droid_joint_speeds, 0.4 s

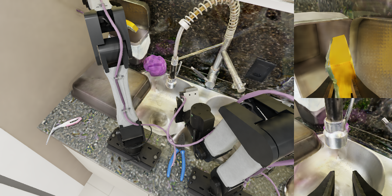R joints 50 92 5 71 10 3, 234 78 267, 74 62 -27, 64 -77 0, 21. L joints 45 115 106 -48 29 -54, 412 458 385, 68 0 -74, 74 2 68, 16. Camera -200 -4 876, 51 27 -82, 47 -88 0

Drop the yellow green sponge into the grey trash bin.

[0.00, 0.00, 0.00, 0.00, 0.00, 0.00, 0.78, 0.00, 0.00, 0.00, 0.00, 0.00, 0.00, 1.00]
